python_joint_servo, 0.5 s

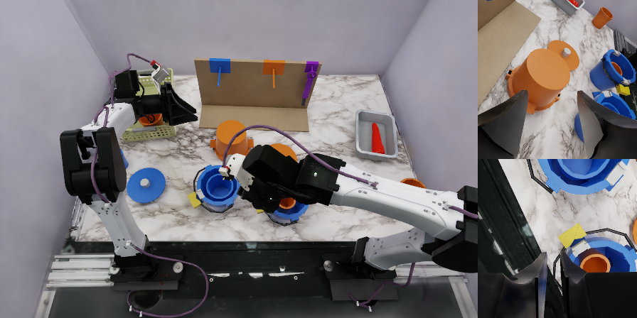R joints 65 81 72 -49 0 -2, 136 -6 190, 20 49 -85, 93 -38 0, 15. L joints 5 113 80 -10 82 12, 427 182 194, 19 -98 -10, -84 -22 49, 57. Camera -109 44 852, 49 -1 -87, -1 -100 0
right.servo_j([1.137, 1.405, 1.260, -0.860, -0.008, -0.042])
right.gripper.move(0.015)
left.servo_j([0.091, 1.964, 1.396, -0.170, 1.438, 0.216])
left.gripper.move(0.057)

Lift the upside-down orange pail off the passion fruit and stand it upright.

right.servo_j([1.130, 1.385, 1.219, -0.811, 0.003, -0.011])
right.gripper.move(0.014)
left.servo_j([0.012, 2.192, 1.636, -0.943, 1.266, 1.300])
left.gripper.move(0.056)
